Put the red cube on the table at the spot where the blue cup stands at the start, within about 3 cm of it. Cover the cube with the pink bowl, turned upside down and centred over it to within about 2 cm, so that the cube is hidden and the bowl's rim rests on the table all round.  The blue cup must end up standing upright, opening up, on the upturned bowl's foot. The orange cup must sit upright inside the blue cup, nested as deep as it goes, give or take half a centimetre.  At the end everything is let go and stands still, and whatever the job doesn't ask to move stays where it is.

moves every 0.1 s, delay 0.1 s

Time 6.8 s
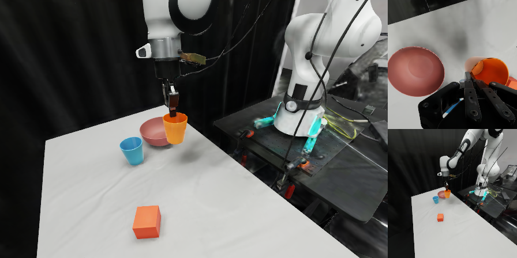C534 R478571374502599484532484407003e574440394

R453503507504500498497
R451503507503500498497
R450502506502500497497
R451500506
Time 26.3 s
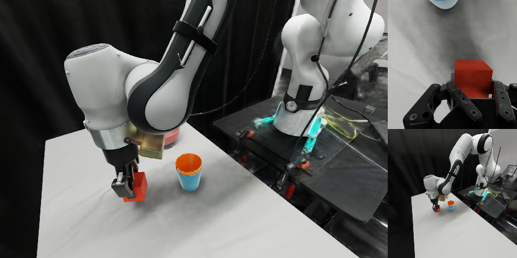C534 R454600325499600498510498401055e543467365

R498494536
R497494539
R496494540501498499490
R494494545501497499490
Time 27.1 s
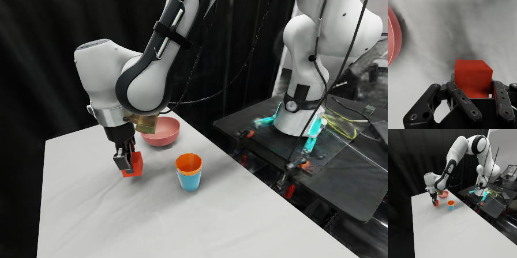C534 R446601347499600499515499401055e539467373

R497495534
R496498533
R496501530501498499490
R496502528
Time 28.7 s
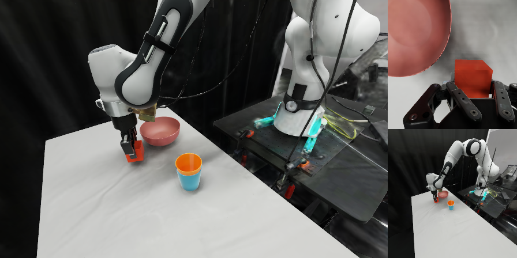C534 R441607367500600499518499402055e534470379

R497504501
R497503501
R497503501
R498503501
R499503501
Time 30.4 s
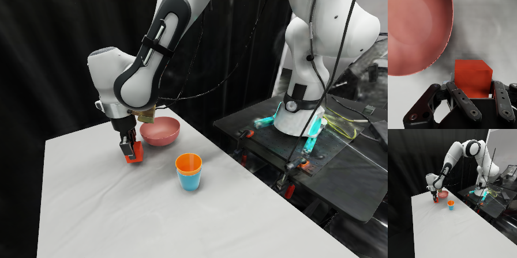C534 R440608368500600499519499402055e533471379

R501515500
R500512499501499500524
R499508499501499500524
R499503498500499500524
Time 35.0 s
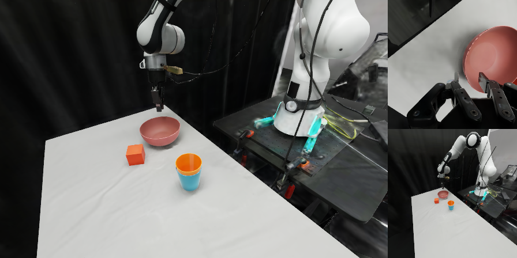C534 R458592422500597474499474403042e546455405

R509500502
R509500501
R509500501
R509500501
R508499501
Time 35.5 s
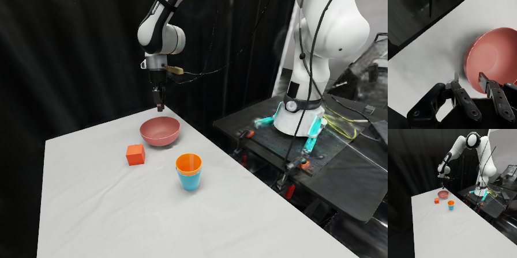C534 R460593423500597474498474403042e546455406

R505498501
R503496499
R501495498
R501494497
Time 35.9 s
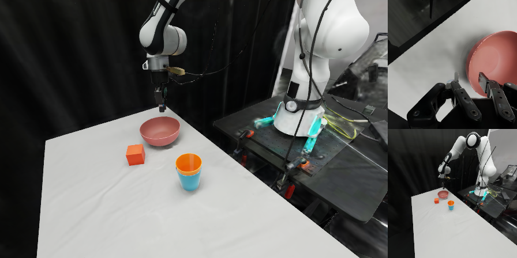C534 R461593424500597474498474403042e546455406

R501495498
R501497499
hold
hold
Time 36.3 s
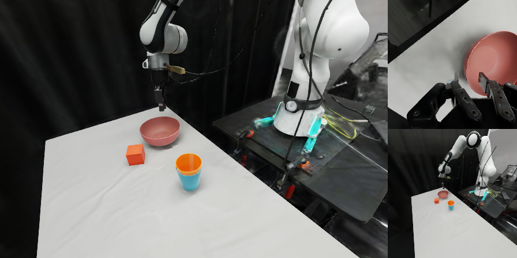C534 R461592423500596474499474404042e547454406

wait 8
R499511498
R499521495
R499532492
R498541491
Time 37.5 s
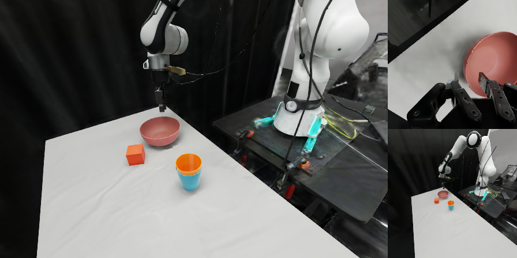C534 R461594422499596474498474404042e546455406

R497544492
R497543493
R496530497499499500460
R495518500499499500460
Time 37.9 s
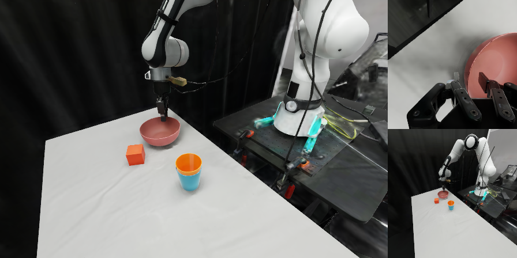C534 R462604419500597474498474403042e542459406

R493508502499499500460
R491503502499500500474
R491503501499500500490
R492503501499499500495
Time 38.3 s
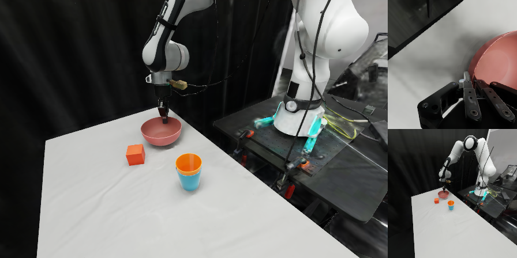C534 R462607419500597474498474403005e540460406

R494504500499499500495
R496504500499499500495
R498503500
R500502500
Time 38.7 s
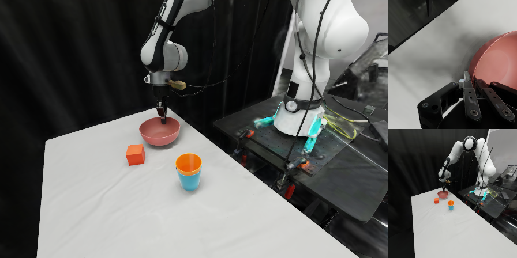C534 R461607419499596473499473404005e540461406

R500502500
hold
R501486500504500500495
R501470500507500500495
R499448497514500501495
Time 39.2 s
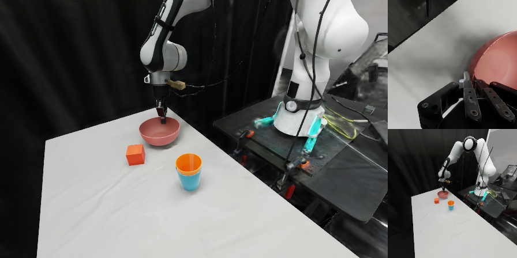C534 R460607419499596473499473404005e541460405

R500428495521499501495
R500420488526499503495
R504423481528499503495
R509433478528500504495
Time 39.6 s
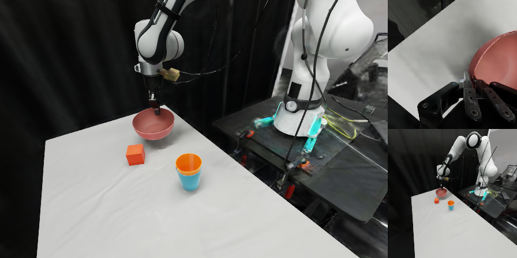C534 R455592418499600492501492400005e546455399

R510442479528500504495
R509448481527500503495
R507450483527499503495
R504449485527499504495
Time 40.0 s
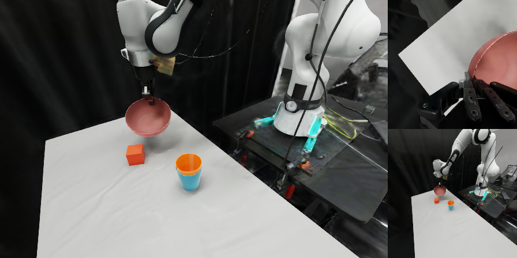C534 R454577410496598521503521402005e555449391

R499447487528499504495
R496448487528500505495
R493449487529500505495
R491454488529499506495
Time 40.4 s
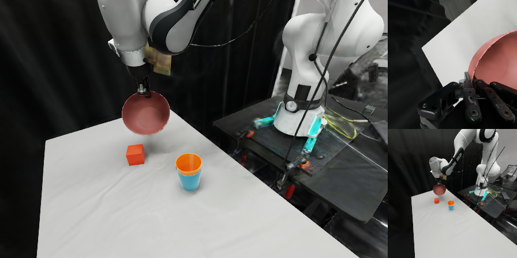C534 R453565404495588546505547412005e559447385

R489459488530499506495
R486467488530498507495
R483473488531498507495
R481477487532498507495
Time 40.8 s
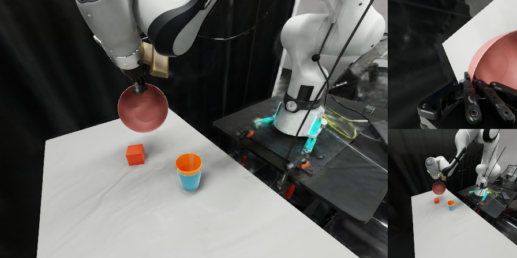C534 R452555398492573568505568427005e559449378

R480478486532498507495
R478479484532498508495
R477479483532497508495
R477480482533497509495
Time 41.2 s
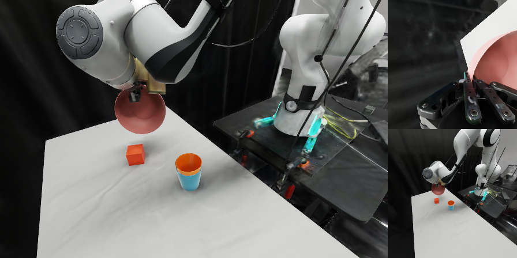C534 R450553392490552585506586449005e554457367

R477480481533496509495
R477481480533496509495
R477482479533495509495
R476484479533495509495
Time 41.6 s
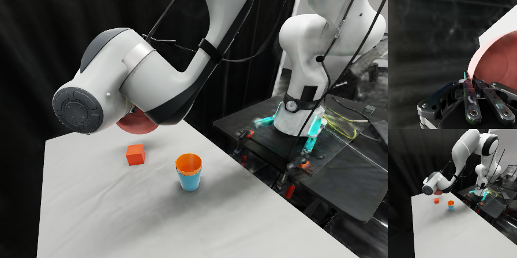C534 R447553387487525596506597475005e549469355

R476487478533495510495
R477498479531495510495
R478508479530494510495
R480504483524494509495
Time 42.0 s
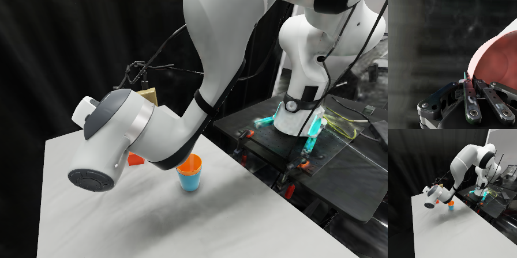C534 R444557382486499599505600501005e544487345

R482507487518494509495
R484505489513494509495
R486503491510495509495
R487495492508495508495
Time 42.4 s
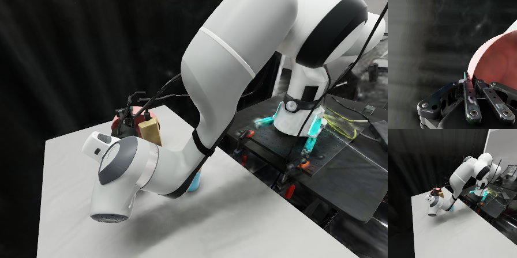C534 R443568380484485598504599516005e541504341

R488494494506496508495
R489493495505496508495
R490492496505496508495
R491490496504497507495
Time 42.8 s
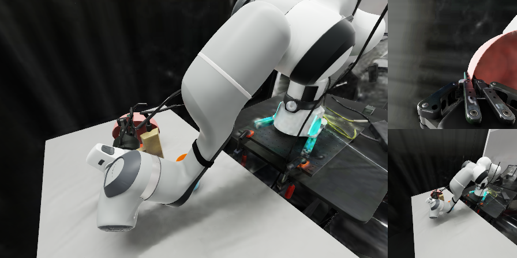C534 R442573379483482597503598519005e540510341

R492489496504497507495
R492489495503497507495
R492490495503497507495
R492493496502497507495
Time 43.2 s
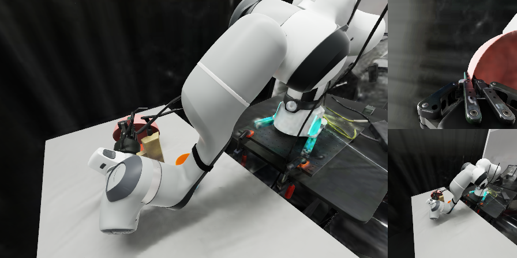C534 R442575379483480596502598520005e540513341

R491496496502497506495
R491496497501497506495
R491496498501496506495
R491496498500496505495
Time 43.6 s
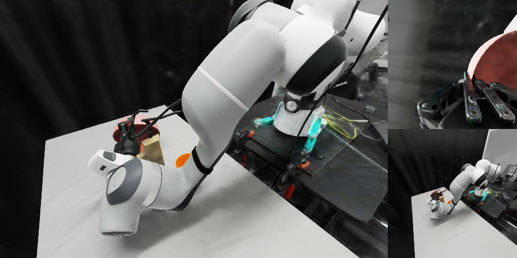C534 R442575378483478596501598522005e540515341

R490496499500496505495
R490496499500496505495
R490496499500496505495
R491496498500496505495
R492496498500497504495
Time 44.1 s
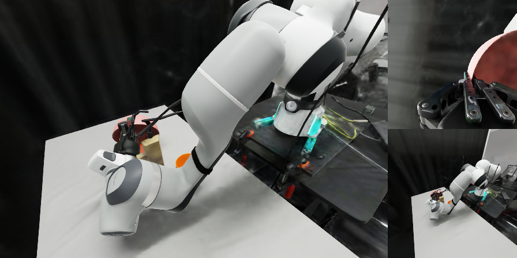C534 R441575379483478596500598522005e539516341

R493496498500497503495
R494496498501497502495
R495496498
R497496498
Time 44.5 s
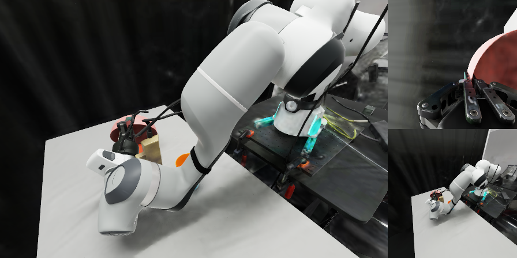C534 R440575379482479596497598521005e539516341

R499496498
R500496498
R501496498
R501496498
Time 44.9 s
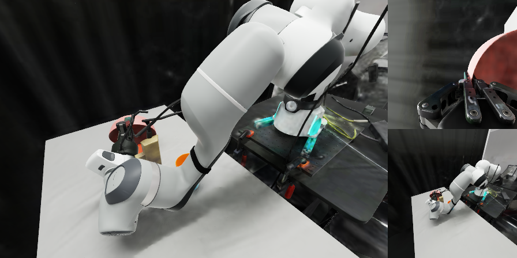C534 R439575379481478596496598521005e539516341

R501496499
R502496499
R502496499
R502496500
R502496500
R502496501
R502496501
R502497501
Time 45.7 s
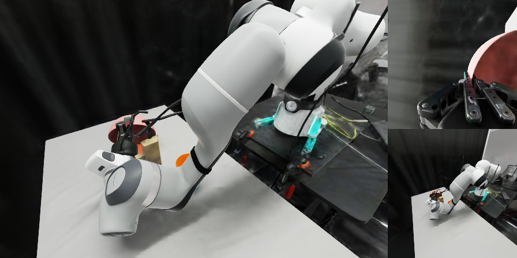C534 R439575378481478596496597522005e540516341

R502498500
R501502500
R501505500
R501507501
R501509501
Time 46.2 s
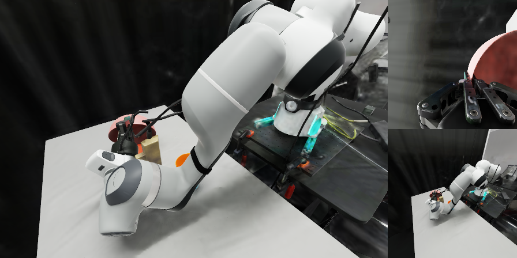C534 R439575378481477595496597523005e540516341

R500510500
R500510500
R500504495496501500514
R501500491493501499509
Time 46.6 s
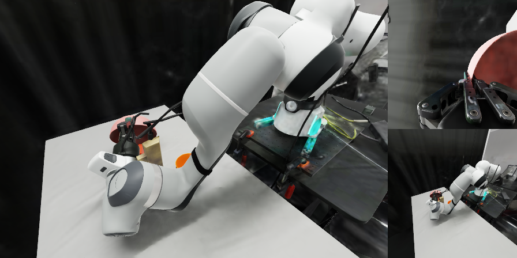C534 R440576378481476595496597523005e540517341

R501502488486501498523
R502505488479501496513
R504509490472502494529
R508511494468503492518
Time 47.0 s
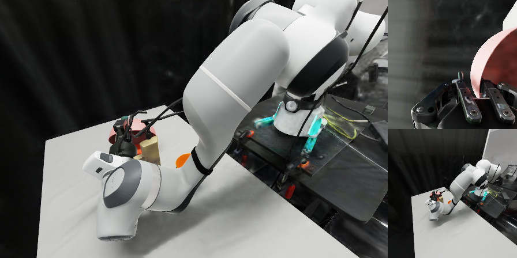C534 R438575375478483596496598517028e540514340

R510513499466503492532
R512515503465503491519
R512518505465504491532
R513520505465504491519
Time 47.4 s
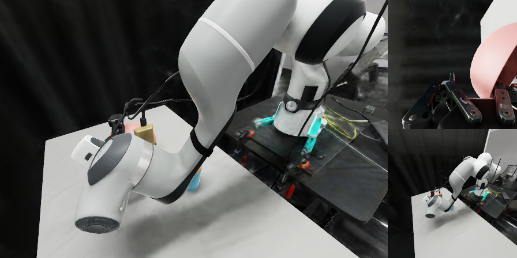C534 R437577373478509597502600491059e540500343

R513523503465503492527
R513524500466503492514
R515527493466503492511
R515528486466503492500
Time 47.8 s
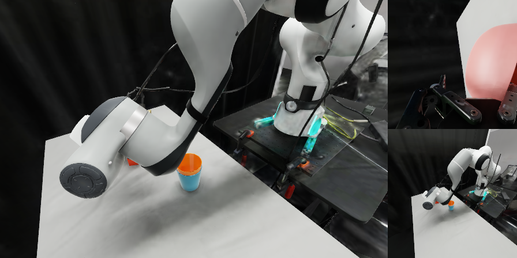C534 R437583375480537591508593464087e539487350

R515528479468503493500
R515526475470502494500
R514523472477502495500
R514520471483502496500
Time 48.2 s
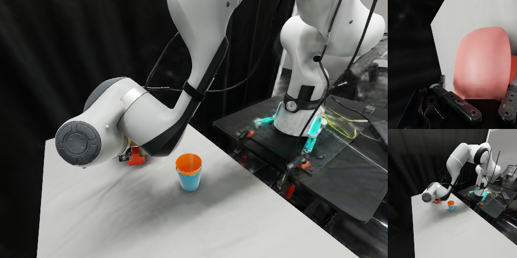C534 R439591371483560579513580442087e539481356

R513518471491503498500
R511517471496503499500
R508518472501503501500
R505519473505504503500
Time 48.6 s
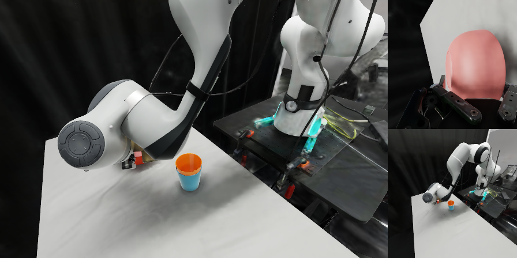C534 R443596365484563576516577439087e539482355

R502519474506504503500
R498519475506504504500
R495517477503503503500
R494513478500503503500
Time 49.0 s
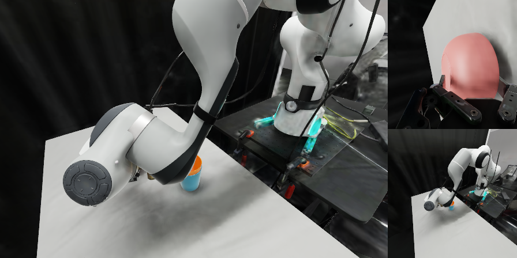C534 R446601360483556581515583446087e539488350

R496508473498503503500
R499503466497504503500
R503498456495504502500
R507496448494504501500
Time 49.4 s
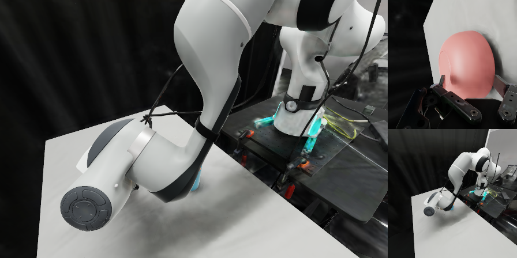C534 R445602355482554582514584447087e539493347

R507499456494505500500
R505485469486505498500
R502471481479505496500
R504459490472505494500
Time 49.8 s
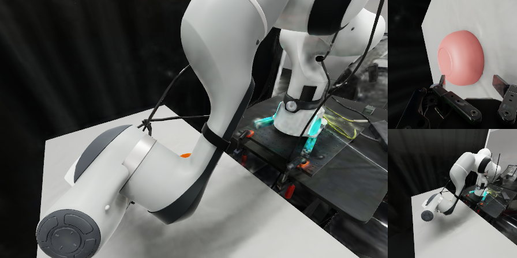C534 R446599344482557580513582445087e541492346

R509449495467504493500
R524452500465504492500
R538458502465503492500
R552471503466503493460
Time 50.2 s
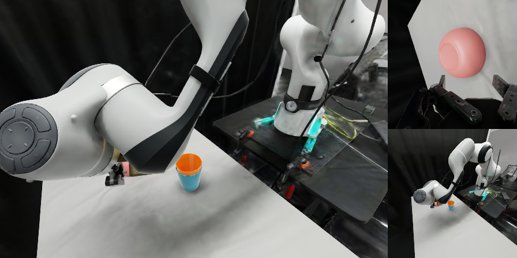C534 R445585344487578561515562423087e543475356

R560481503467503493460
R550489501475502495460
R550490502475502496472
R549489500473502496487
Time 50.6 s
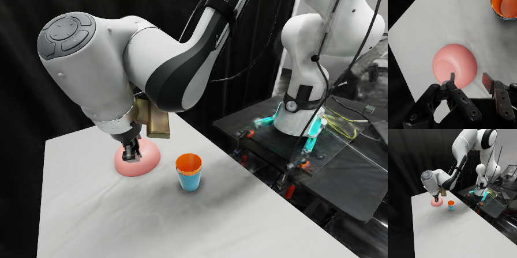C534 R457582347492590543517544412051e550459368

R539489498477502497500
R541486501477502497500
R544484501475503498500
R536485498478503498500
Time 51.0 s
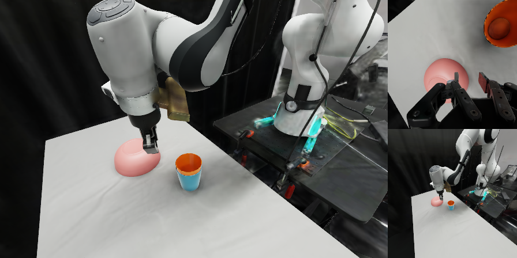C534 R469583349497597525518525405043e557451376

R536486500479503499500
R533488498480503500500
R531490496481502500500
R526490497483502501500
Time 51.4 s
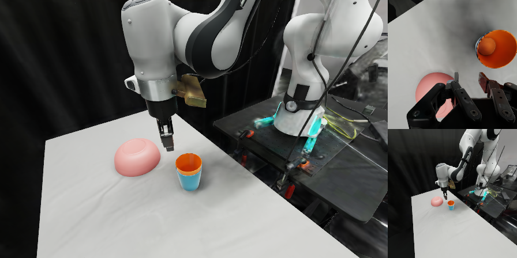C534 R480584350502600507518507402043e563446383

R520489496486503501500
R515489495488503502500
R510488494490503502500
R507488493490503503500
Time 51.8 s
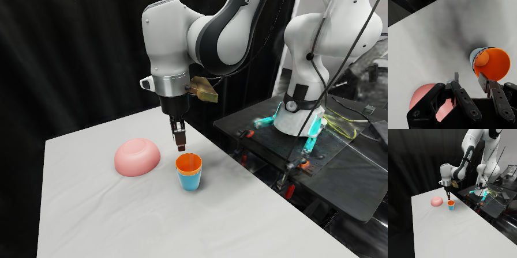C534 R487585351504600497518496402043e567443385

R505488493491503503500
R504488494491503503500
R504488494492503503500
R502487495493503503500
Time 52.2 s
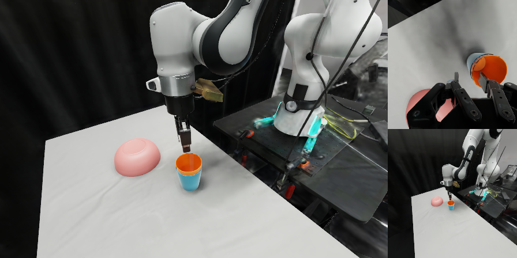C534 R491587351505600492518491402043e568443386

R499485495494503503500
R496484494494503504500
R495484494495503504500
R494484494495503504500
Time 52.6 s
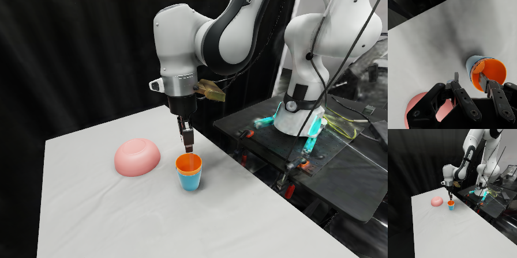C534 R492587351506599491518490402043e569442387

R494484494495503504500
R496486496496502503500
R498490498498501502500
R500495499
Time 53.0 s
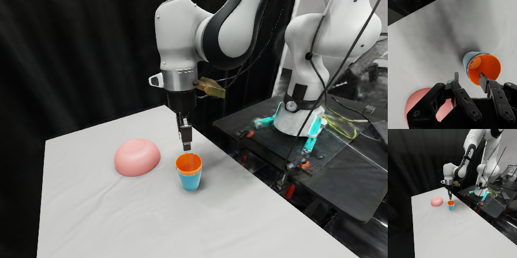C534 R491584350503599487516487402043e571442388

hold
R500502499
R499503499
R498503499
